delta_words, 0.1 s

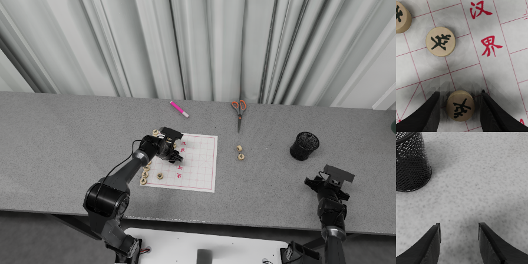R 480 826 343, 33 65 69, 90 -1 -43, 36. L -114 885 478, 14 95 29, 90 0 -43, 36. Camera 905, 0 82 57, 100 0 0

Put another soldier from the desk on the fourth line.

R tipaway 0 close 1 L up 4 open 1
